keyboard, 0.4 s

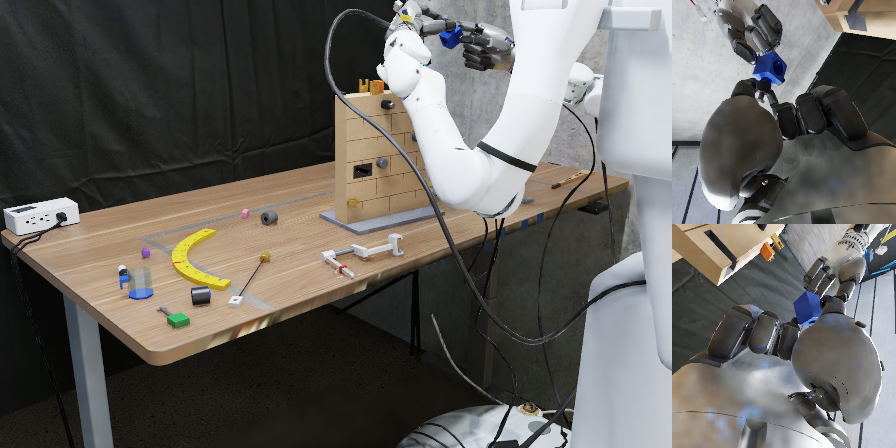R 254 92 1519, -87 15 -46, 49 18 -85, 47, tips -85 -135 225, -82 -192 226, -38 -138 130, -17 -140 127, 0 -149 119. L 236 61 1499, 78 27 56, -52 -21 83, 18, tips -52 157 217, -54 184 219, -22 149 125, -2 151 121, 15 158 110. Camera 496, 0 32 95, 100 0 0

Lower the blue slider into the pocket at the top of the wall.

R> d16 r3 w8 z3 L> x18
